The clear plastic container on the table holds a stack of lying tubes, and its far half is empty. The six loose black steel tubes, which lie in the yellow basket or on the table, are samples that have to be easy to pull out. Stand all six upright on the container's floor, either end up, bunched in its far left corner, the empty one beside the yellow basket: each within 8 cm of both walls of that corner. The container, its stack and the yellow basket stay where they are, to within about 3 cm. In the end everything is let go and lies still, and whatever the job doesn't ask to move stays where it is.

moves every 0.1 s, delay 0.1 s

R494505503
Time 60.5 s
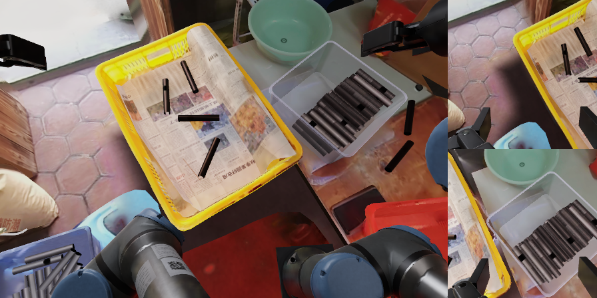C568 R572584333497587550600500505087 L417584321495588548600502505087

R488510506
R472523513500499500500
R462532518501498500500
R451541523502496501493
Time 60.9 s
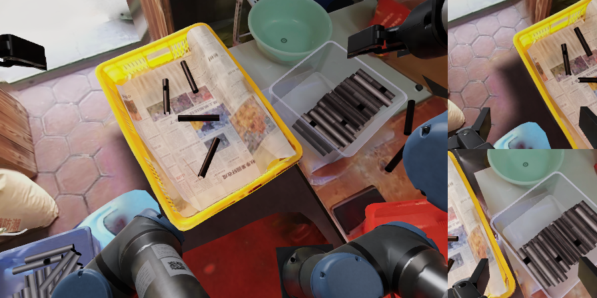C568 R564591337497586550600500506087 L417584321495588548600502505087

R449543525502495501493
R446546526502494501488
R446546526503493501495
R446545525503493501490
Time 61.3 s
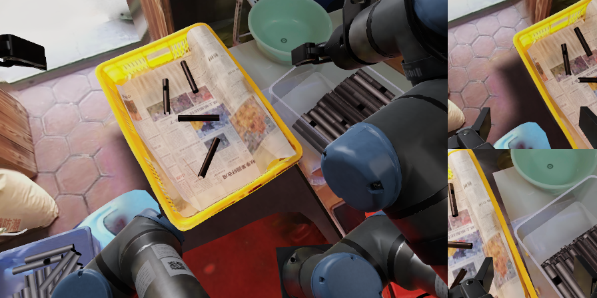C568 R545607346492585553599501513075 L417584321495588548600502505087

R446545525503493501495
R446545526503493501489
R447546526504493501494
R446545526503493500489
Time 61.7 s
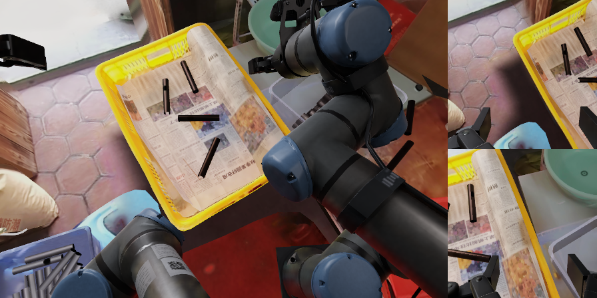C568 R525623356486582555597502522064 L417584321495588548600502505087

R446546525503493500495
R446546525503493500490
R447546525504494501495
R448547525504494501490
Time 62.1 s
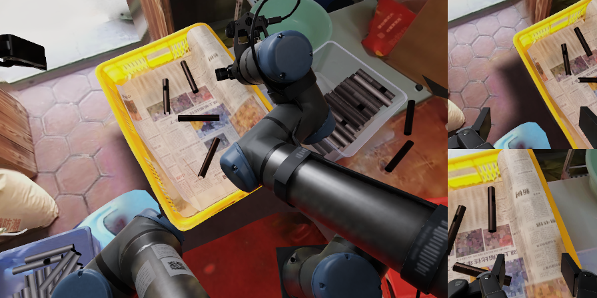C568 R505640366481580557595501531053 L417584321495588548600502505087

R449548526504494501495
R453550525503494500493
R456552524502496500500
R467547520
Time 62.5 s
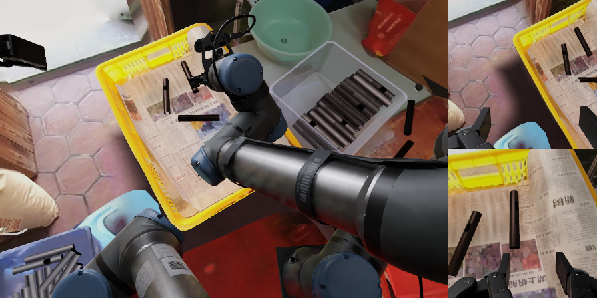C568 R488658375476577559593500537047 L417584321495588548600502505087

R476542516
R488528510
R493519506
R497508503
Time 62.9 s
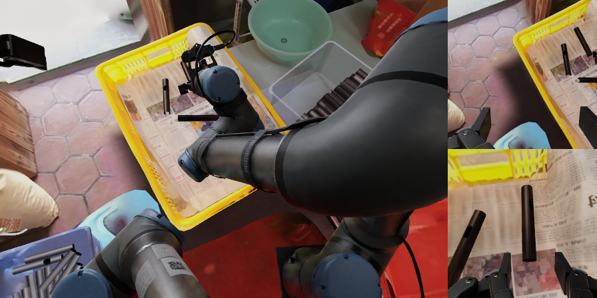C568 R482670379476577559593500538046 L417584321495588548600502505087

R498504501
hold
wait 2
R499506503
R498512506
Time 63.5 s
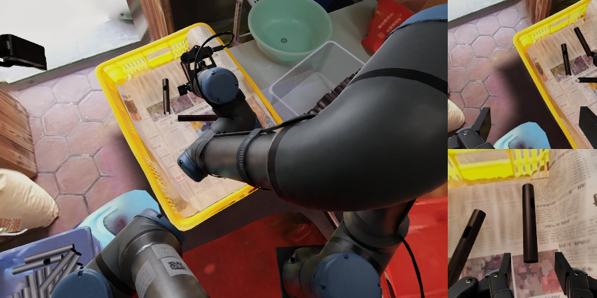C568 R481672380476577559593500538046 L417584321495588548600502505087

R497519509
R497523511
R496524511
R496523511
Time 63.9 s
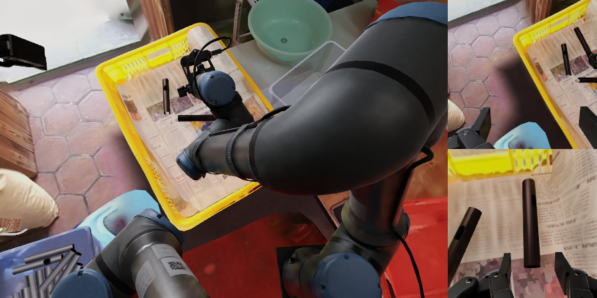C568 R480679383476577559593500538046 L417584321495588548600502505087

R497517509
R498514508
R499508505
R500506503
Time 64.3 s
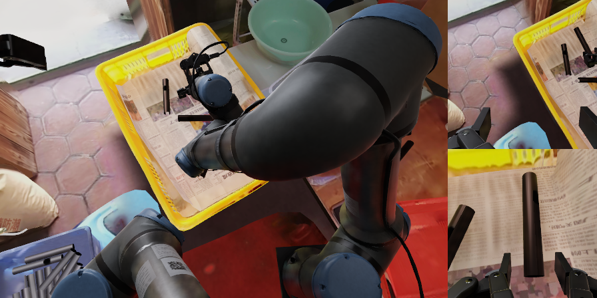C568 R479685386476577559593500538046 L417584321495588548600502505087

R500502501501500500460
R500502501501500500460
R500501501500500500460
R500501500500500500473
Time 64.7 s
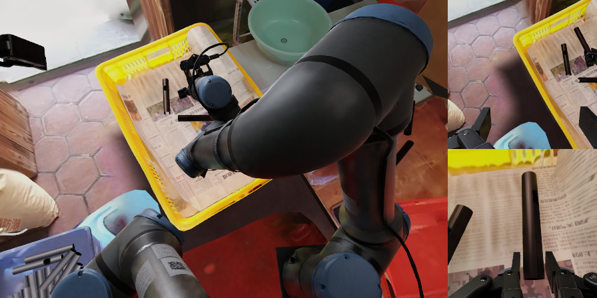C568 R479685386476576560593500537021 L417584321495588548600502505087

R500501500500500500479
R501500500500500499479
R500501500499499499479
hold
